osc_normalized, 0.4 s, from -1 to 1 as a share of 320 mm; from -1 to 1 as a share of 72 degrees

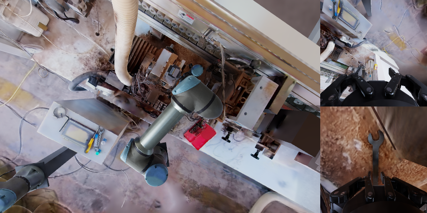R 535 -786 31, 9 -18 -98, 95 30 3, 36. L 373 445 784, 46 3 -89, -1 100 3, 88. Camera 397 -401 1280, -9 -6 -99, -14 -99 7

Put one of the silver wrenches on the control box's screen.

[0.001, -0.006, -0.029, 0.000, 0.000, 0.000, 0.19, 0.000, 0.000, 0.000, 0.000, 0.000, 0.000, -1.00]
